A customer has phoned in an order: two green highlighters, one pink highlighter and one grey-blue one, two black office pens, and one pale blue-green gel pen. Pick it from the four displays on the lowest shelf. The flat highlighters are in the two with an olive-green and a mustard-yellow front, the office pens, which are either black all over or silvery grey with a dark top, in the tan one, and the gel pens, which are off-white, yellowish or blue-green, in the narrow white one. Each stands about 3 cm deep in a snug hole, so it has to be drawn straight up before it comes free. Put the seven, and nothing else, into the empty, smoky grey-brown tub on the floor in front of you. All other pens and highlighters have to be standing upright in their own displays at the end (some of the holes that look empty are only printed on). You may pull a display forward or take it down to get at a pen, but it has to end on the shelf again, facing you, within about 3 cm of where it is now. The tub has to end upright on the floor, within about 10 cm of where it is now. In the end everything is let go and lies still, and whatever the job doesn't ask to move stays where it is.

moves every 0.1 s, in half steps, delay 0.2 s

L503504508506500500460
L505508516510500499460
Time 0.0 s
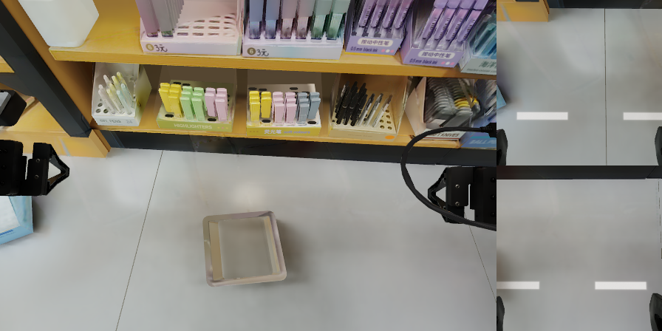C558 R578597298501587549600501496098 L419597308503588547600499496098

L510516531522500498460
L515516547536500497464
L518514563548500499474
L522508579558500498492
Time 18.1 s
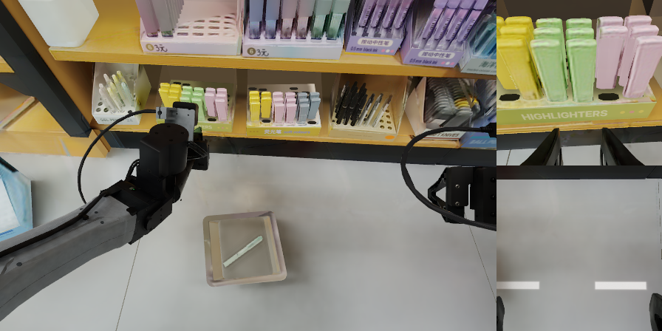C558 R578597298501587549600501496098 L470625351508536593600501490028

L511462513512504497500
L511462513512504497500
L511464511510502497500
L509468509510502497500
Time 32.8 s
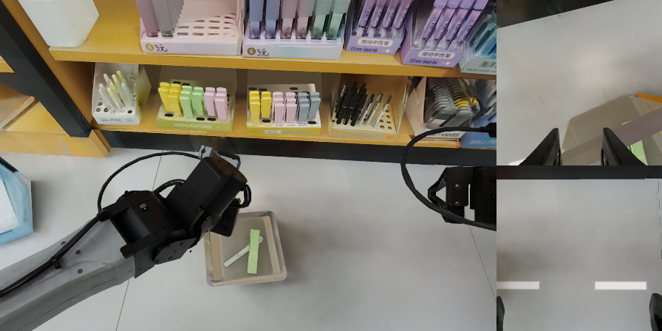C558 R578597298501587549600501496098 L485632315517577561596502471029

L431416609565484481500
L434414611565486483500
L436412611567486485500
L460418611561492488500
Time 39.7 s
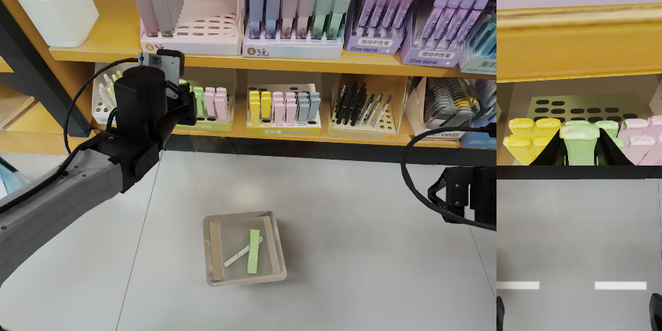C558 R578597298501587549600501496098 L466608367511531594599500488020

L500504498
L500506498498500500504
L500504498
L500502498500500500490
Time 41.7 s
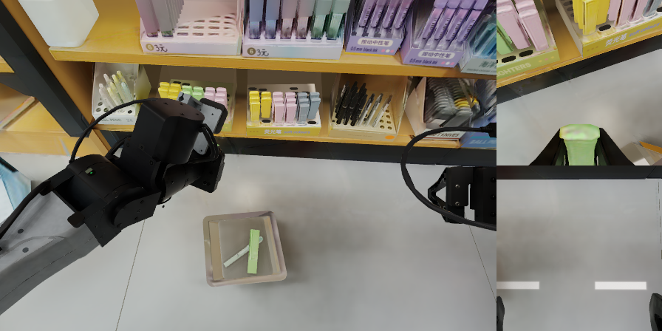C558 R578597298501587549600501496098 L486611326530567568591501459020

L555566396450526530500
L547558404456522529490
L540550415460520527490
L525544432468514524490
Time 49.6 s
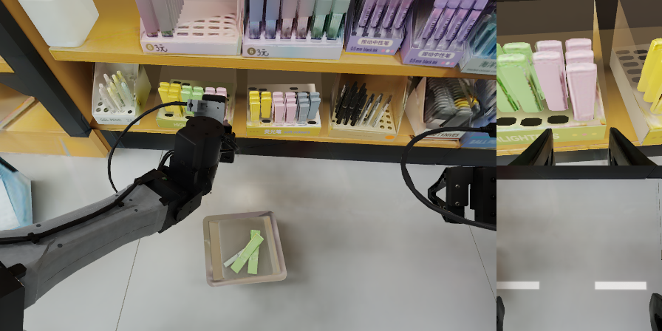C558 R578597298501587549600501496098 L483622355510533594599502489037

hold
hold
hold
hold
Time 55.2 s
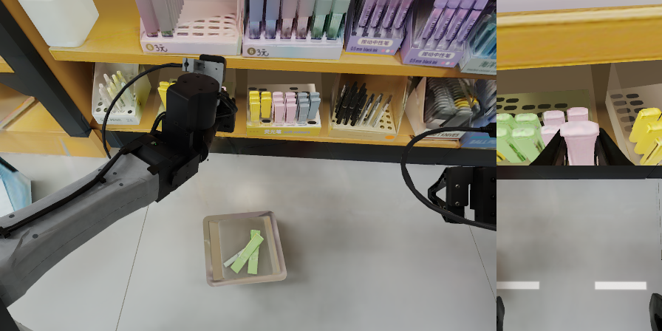C558 R578597298501587549600501496098 L484606360512532594599501487020

L520562384447512512490
L522580384439514514490
L524576384437516516504
L528562382439516514500
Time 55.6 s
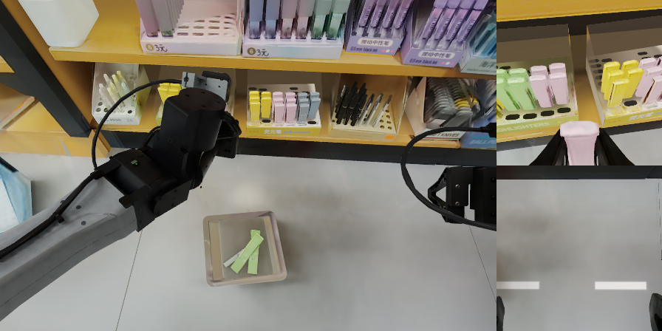C558 R578597298501587549600501496098 L488606342517546587598501481020

L525554378441516514490
L523554376441516514490
L519562378439516518504
L520566380439514520500
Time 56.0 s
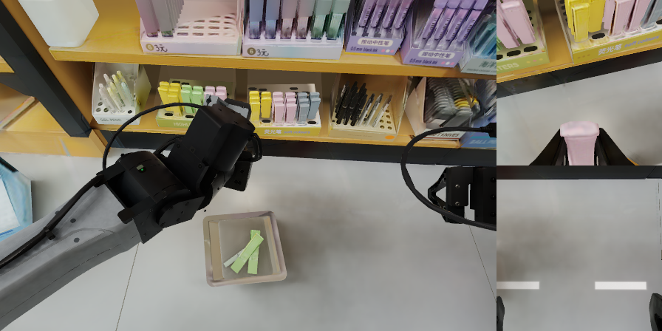C558 R578597298501587549600501496098 L494612326521567572596501471020

L516570393443512522490
L513576401446512524490
L504568417453508521504
L501554432461506519500
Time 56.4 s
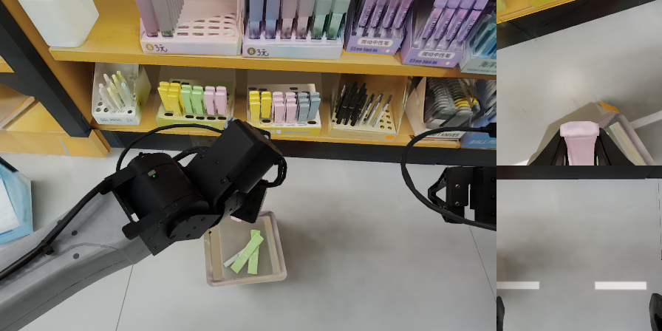C558 R578597298501587549600501496098 L499616311522582553592500462020

L497538454473502514490
L494530470479500512490
L493526480485498509490
L495526484487498509490
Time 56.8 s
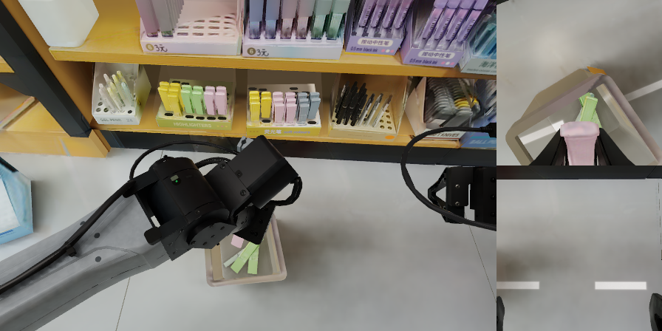C558 R578597298501587549600501496098 L501621303519589542591500458021

L495526486486498507490
L495524486486498507490
L497522488488498507490
L497512492494498504490
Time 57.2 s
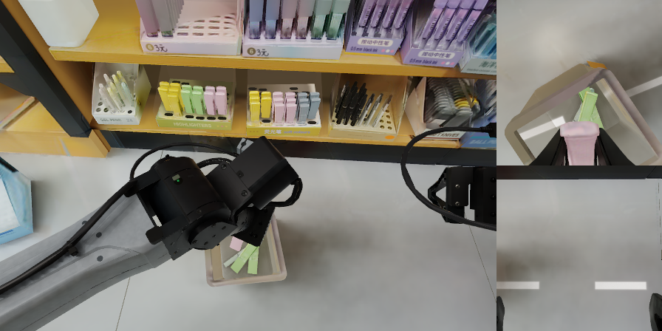C558 R578597298501587549600501496098 L500622302518590539591500458021

L498504496
hold
hold
hold
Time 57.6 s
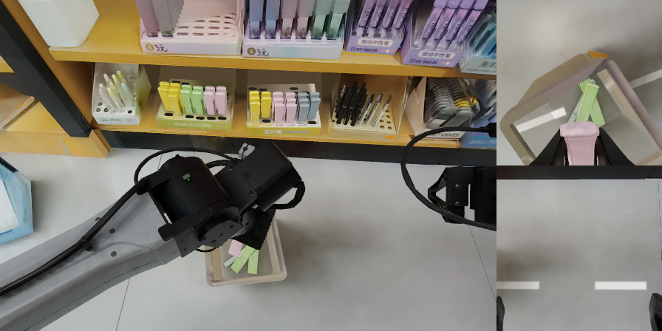C558 R578597298501587549600501496098 L500624301515592536591501459021

L500516500
L500534502
L500572502
L500598502
L502604504
L511594509505500492490
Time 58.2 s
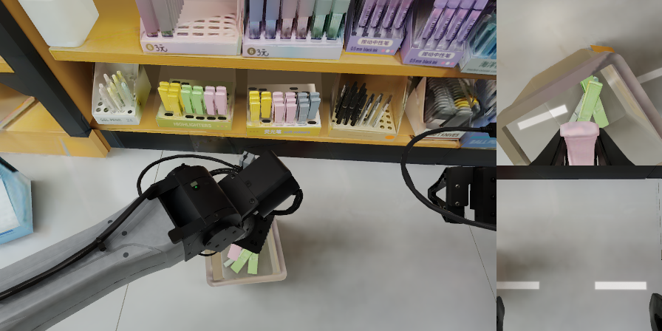C558 R578597298501587549600501496098 L499632300513593534591502459020

L517572513507500489490
L519558515509500489490
L517548513507500491490
L511546509504500494490
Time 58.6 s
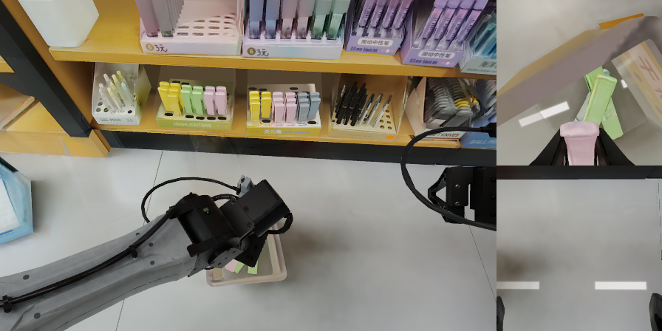C558 R578597298501587549600501496098 L498647299513593534591503459020

L507532508504500496514
L504522506502500498510
L500514504502500500506
L498514502
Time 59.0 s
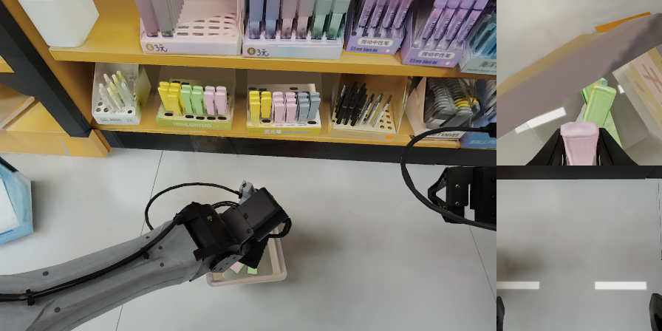C558 R578597298501587549600501496098 L499652300515592536591501459027

L498516500
L496516500
L496514500
L496510500
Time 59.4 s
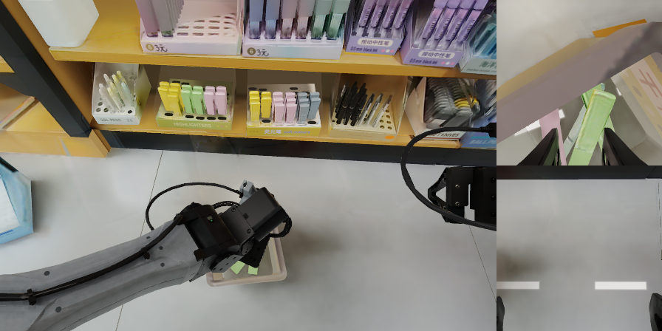C558 R578597298501587549600501496098 L500652301516592536591500459030

L498504500
hold
hold
hold
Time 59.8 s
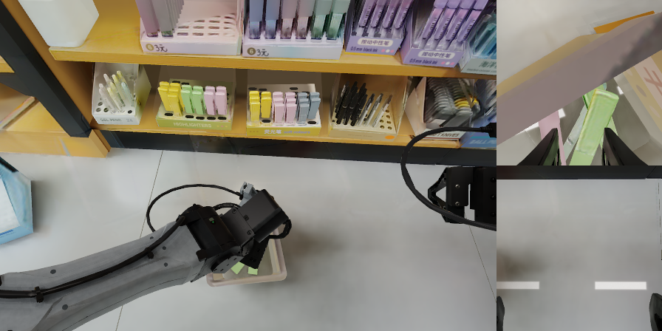C558 R578597298501587549600501496098 L500653301516592536591500459030

hold
hold
R493504509506502500460 L498482502502500500500
R487506515510504499460 L498466502504500498500
R472514534524508498460 L494428502508500497500
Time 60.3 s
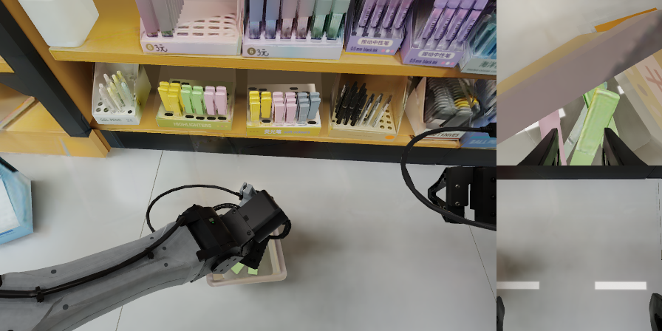C558 R578597298501587549600501496089 L500654300515592536591501459030

R461514551536512497460 L490390503512500495500
R455512567548516495469 L467360508513496491500
R458504581556522494489 L440352508513494491500
R458498591562524494500 L400380507506492498530
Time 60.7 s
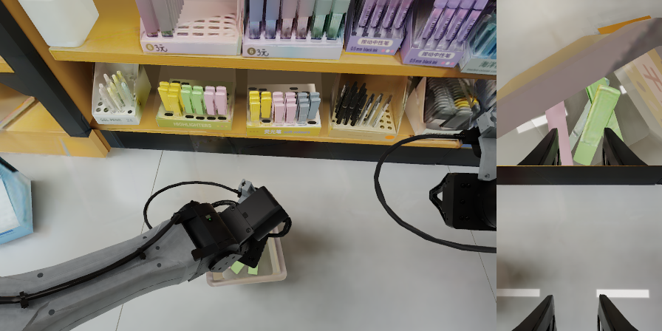C558 R573601300501585552600501496031 L499650300514592536591502459030

R461494597564528496500 L370408509500488502530
R463490599568530495500 L360428506496490506516
R465484599570530495500 L363434498494492504500
R465478595572530495500 L367438491494496502500
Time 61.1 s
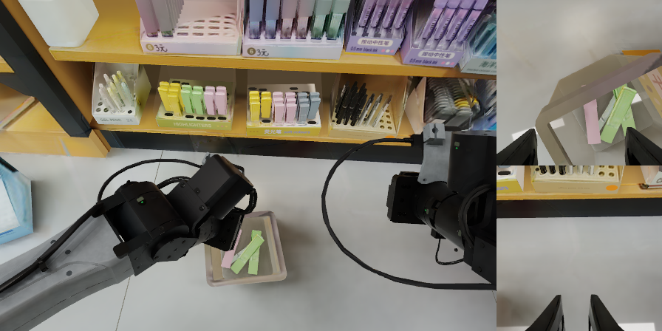C558 R561609311507571570600498492020 L485630304515589543594500466059

R465472595574530495500 L371438491492496501500
R460476593572530493500 L373434491494498498500
R460478589572530493500 L379430492494500496500
R468472586570528495500 L383430490496502496500
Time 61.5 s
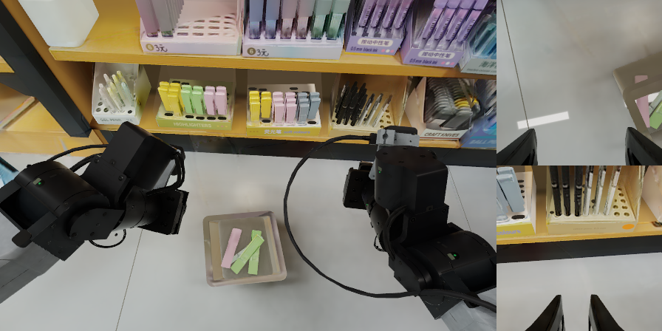C558 R552614323515550585599495485020 L461622306509590543597502476059

R476464582568526495500 L389432488496504496500
R494458585560522498500 L405438487496506496500
R508456586552516498500 L419444486498508496500
R517454573540512501500 L443456486498510496500
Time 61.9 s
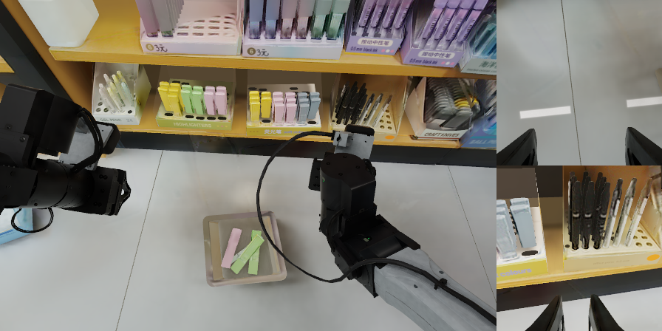C558 R545619337525528593597494475020 L439612309504591542599502485059

R523446565532508502500 L459468489496510494500
R520440553526506504500 L485480491496512494500
R511452545520502503500 L501484492500510494500
R504470530514500503500 L511486491502510494500
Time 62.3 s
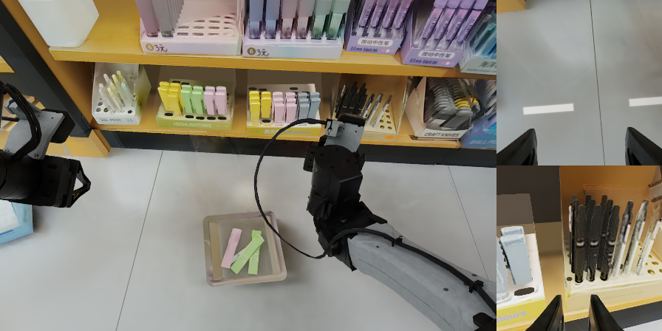C558 R547619347530515594595496470020 L427607308503591541599503487059

R499484518508498501500 L512486493502508494500
R499486510506498502500 L510484495504506494500
R499484508508500501500 L510484495504504494500
R499484508508500501500 L508486497504502494500
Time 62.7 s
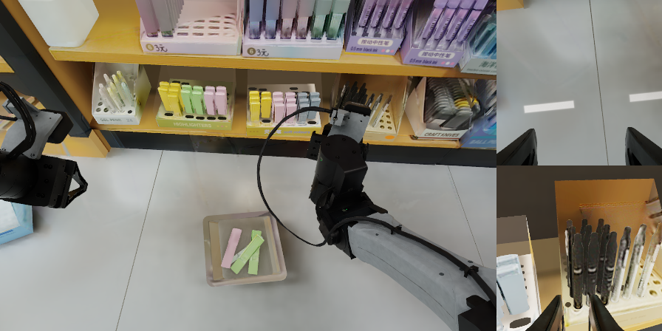C558 R548616351531511594595498469020 L426607308504592539599502484059

R499484508508500501500 L504488498
R498486506 L502492498
R500490504 L500494498
R500494502
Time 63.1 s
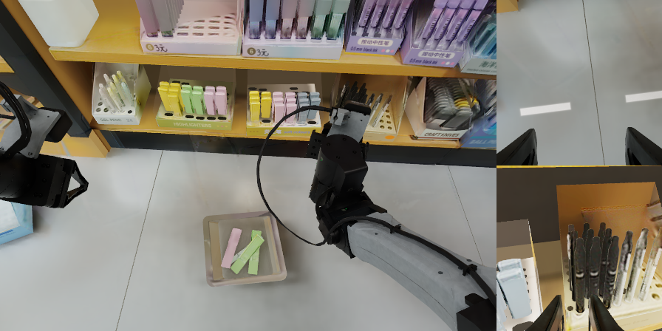C558 R548615352531510595595499469020 L427605308507592540598500483059

hold
hold
hold
hold
